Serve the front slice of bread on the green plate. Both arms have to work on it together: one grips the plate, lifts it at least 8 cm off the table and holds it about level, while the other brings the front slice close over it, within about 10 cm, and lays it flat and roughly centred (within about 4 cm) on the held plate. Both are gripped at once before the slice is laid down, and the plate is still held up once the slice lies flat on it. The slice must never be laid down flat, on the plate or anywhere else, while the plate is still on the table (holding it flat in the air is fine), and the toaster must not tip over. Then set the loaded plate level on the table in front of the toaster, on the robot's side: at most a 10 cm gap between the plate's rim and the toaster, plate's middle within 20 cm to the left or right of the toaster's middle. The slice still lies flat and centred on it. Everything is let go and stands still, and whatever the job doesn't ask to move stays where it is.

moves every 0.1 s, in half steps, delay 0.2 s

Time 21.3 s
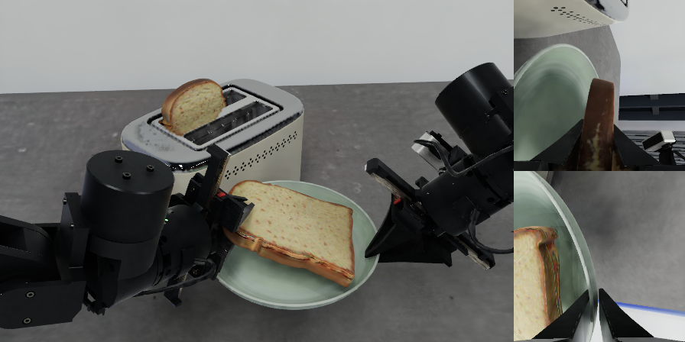C534 R530597350439578513577562485005 L498584354557528577533406509014

L494504501
L496502502
hold
hold
hold
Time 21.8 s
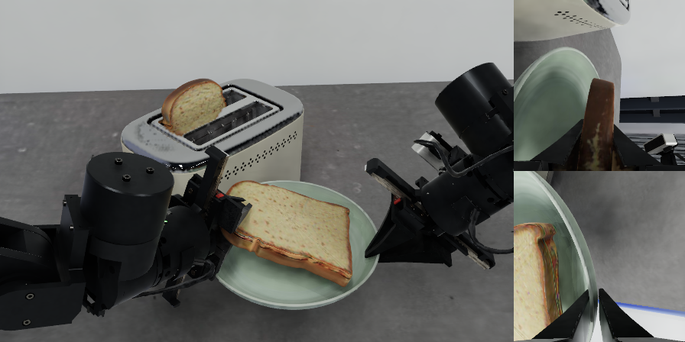C534 R530597350439578513577562485005 L497584354556528578533406510014

L500504500484496505540
L502506502469494511540
L504508502459492515534
L502518500456494516514
L500524500455494516500
L500524500457494514500
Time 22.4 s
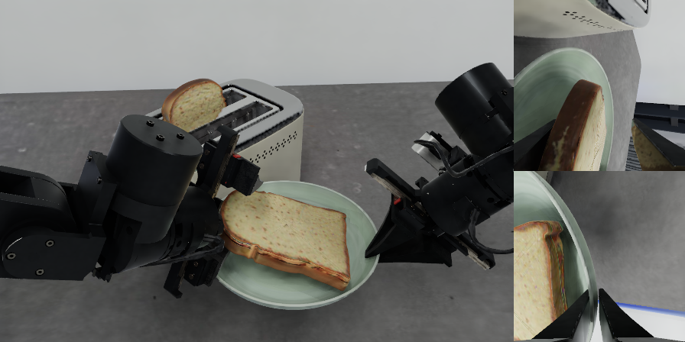C534 R530597350439578513577562485005 L498584356549548573538413531059

L498528496457494514500
L495534492457494514500
L488520481471496510500
L484502475486498505500
L483486468
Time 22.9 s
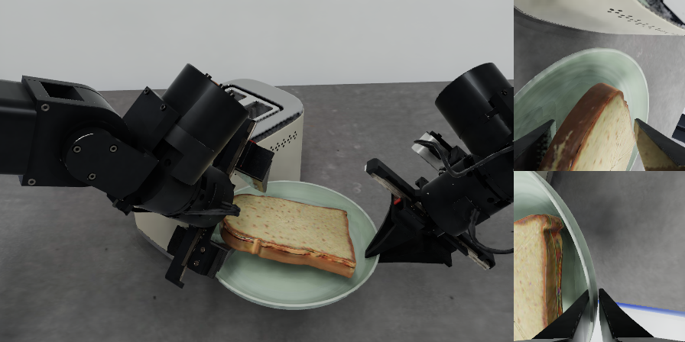C534 R530597350439578513577562485005 L497590356539573557544431558059

L479480466
L473478462
L467480459
L464476455
L462470451
